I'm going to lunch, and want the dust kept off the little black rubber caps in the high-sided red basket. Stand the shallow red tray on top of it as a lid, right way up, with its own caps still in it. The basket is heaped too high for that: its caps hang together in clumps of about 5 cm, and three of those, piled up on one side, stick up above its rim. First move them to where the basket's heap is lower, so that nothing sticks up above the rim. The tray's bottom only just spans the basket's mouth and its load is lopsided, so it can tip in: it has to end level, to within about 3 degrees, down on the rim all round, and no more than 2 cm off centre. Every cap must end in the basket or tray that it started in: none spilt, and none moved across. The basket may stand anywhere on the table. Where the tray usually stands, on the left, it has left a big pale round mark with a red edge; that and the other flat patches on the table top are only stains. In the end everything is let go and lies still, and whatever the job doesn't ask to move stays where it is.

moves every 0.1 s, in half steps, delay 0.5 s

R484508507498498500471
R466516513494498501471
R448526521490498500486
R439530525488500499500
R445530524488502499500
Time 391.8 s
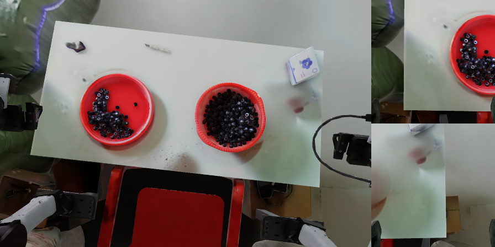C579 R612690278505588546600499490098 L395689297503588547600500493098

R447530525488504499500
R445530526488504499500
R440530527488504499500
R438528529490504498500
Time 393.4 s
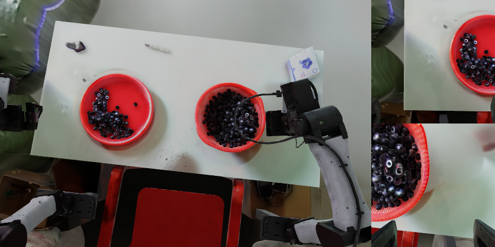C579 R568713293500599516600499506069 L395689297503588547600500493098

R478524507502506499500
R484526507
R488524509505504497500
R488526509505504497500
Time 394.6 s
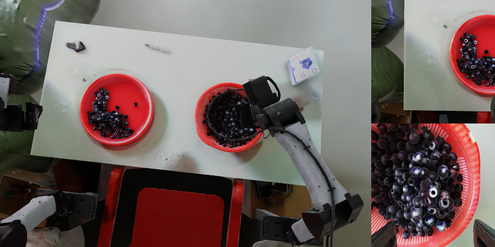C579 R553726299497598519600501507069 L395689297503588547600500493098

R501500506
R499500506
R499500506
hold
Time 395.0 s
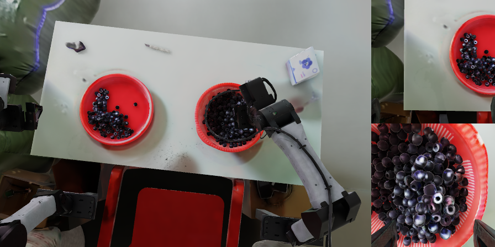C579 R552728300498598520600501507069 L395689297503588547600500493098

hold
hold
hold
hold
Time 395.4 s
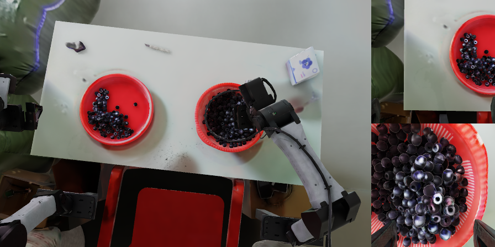C579 R552728300498598520600500507069 L395689297503588547600500493098

R500518502
R500532502
R501532496
R501530496
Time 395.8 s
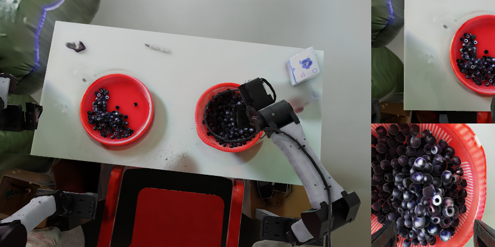C579 R552728300499598521600500506069 L395689297503588547600500493098

R500526498
R500526498
R502524499
R500522498
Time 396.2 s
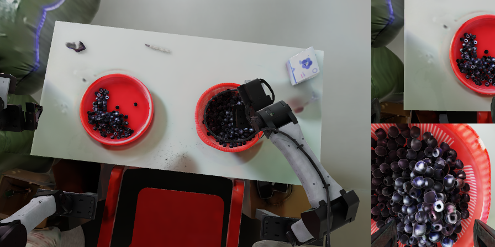C579 R551732301499598522600500506069 L395689297503588547600500493098

R502522499
R502522499
R502518499
R503512497
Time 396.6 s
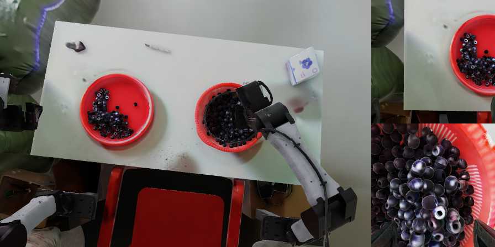C579 R551735301499598522600500506069 L395689297503588547600500493098

R500506498
hold
hold
hold
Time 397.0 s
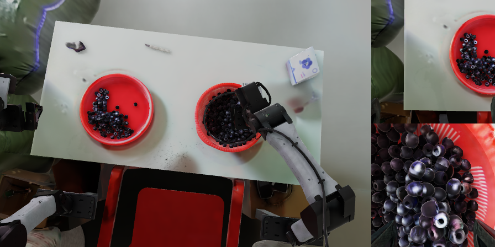C579 R551738301499598522600500506069 L395689297503588547600500493098

R500502498498498500495
R500502498498498500495
R500500500498498500492
R500500500500498500492
R500498500500498500492
R500496500500498500492
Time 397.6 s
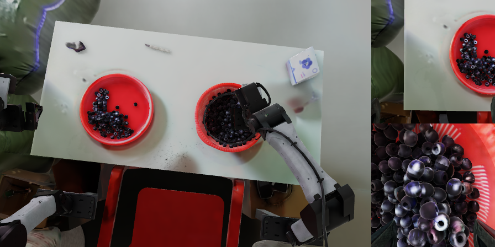C579 R551739301499598521600500506067 L395689297503588547600500493098

R500496500500500500492
R500496500500500500492
R500496500500500500492
R500496500500500502492
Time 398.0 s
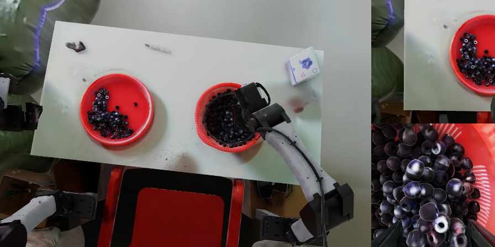C579 R551740301499598521600500506056 L395689297503588547600500493098

R500496502500500502492
R500496502500500502495
R498496501501498502495
R498496501501498502506
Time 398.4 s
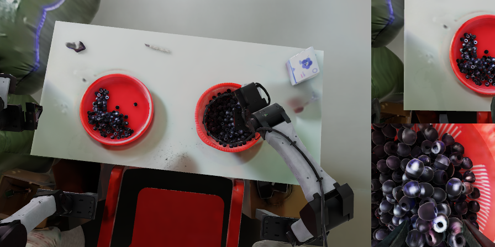C579 R551740301499598521600499506046 L395689297503588547600500493098

R498496501
R498498501
R498496501
R495476503
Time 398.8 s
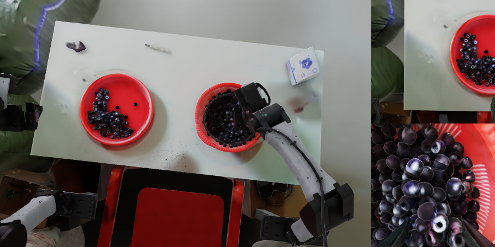C579 R551740301499598521600499506045 L395689297503588547600501493098

R495458505
R472454532504494501500
R454466557506490501500
R451486559502488500500
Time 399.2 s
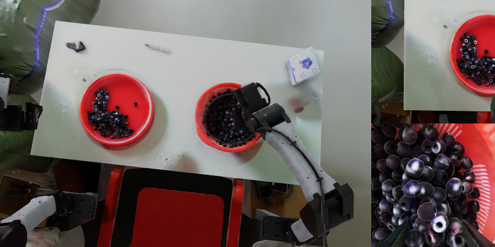C579 R551740301499598521600499507045 L395689297503588547600501493098

R448504554499484498500
R446504557500482498500
R443502561502482500500
R449522552502484500500
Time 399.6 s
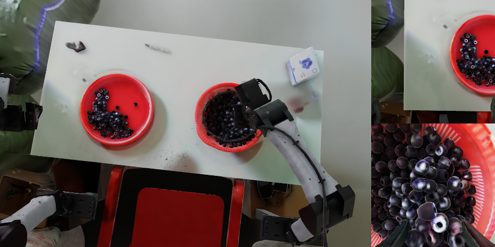C579 R548732305498598521600501509045 L395689297503588547600501493098

R457538543502486500500
R466546533500488498500
R474534525500492500500
R484530517
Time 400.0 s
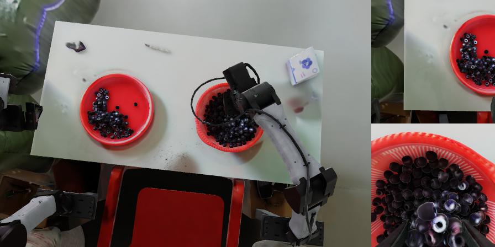C579 R540732314497598520599500517045 L395689297503588547600501493098

R491526510
R495530505
R504538493
R504532493
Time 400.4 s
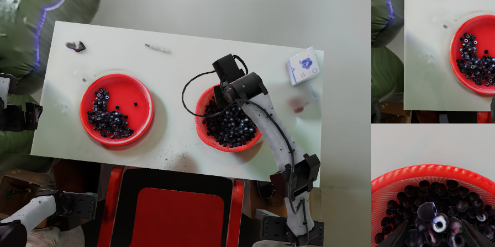C579 R535739319496598519597500523045 L395689297503588547600501493098

R504526493
R503520495
R504518493
R503512495
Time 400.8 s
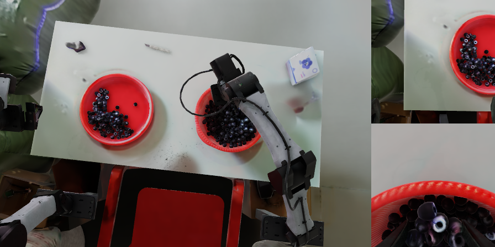C579 R533742321494598520597501524046 L395689297503588547600501493098

R503502497
hold
R502494499
R502496499
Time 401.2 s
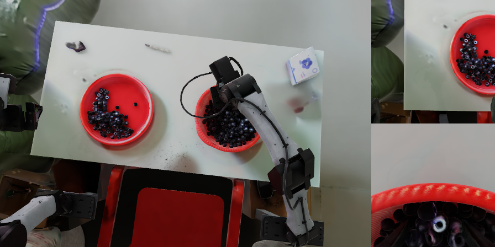C579 R534747321495598519597501524046 L395689297503588547600501493098

R502494499
R502492499
R502492499
R502494499
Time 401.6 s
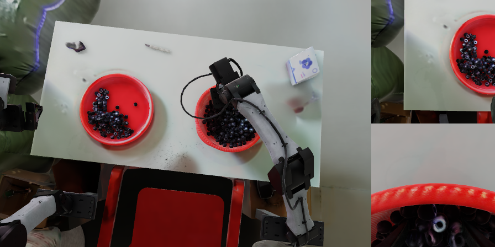C579 R534748320495598518597501524046 L395689297503588547600501493098

R500494500
R500494500
R500494502
R500494502
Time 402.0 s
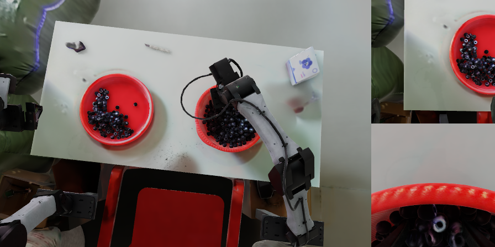C579 R534748320495598519597501524046 L395689297503588547600501493098

R500494502
R500496502
R500496502
R500496502
R500496502
R500496502
R500496502
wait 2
R500496502
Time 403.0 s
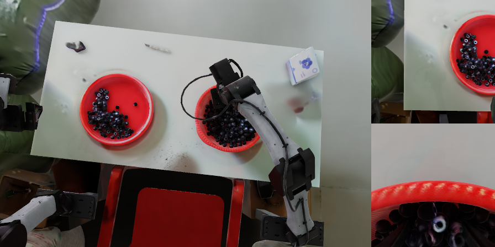C579 R534748320495598519597500524046 L395689297503588547600501493098

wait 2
R498496501
R498496501502500500514
R498498501502500500511
R500498500502500500505
hold
R500504500
R500508498
R500492498
R501474496
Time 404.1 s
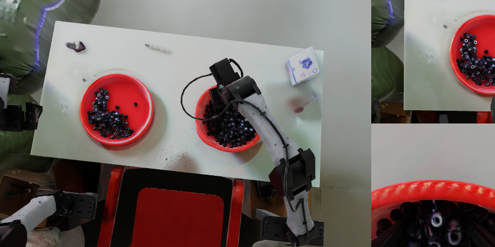C579 R534747320495598520597500524057 L395689297503588547600501493098

R509442490
R511416486
R527430465498504500500
R538446453498508501500
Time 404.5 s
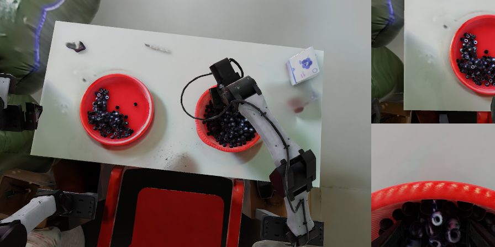C579 R534746320494598521597500524057 L395689297503588547600501493098

R546470443494510499500
R550498434488512497500
R549514438486512497500
R548518445486512497500
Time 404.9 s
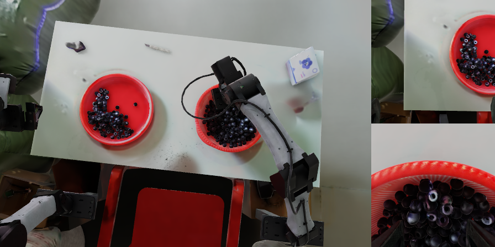C579 R536736317496598518597500524057 L395689297503588547600501493098

R543514457488512499500
R531512474492510500500
R525514479492510500500
R521516478492508500500
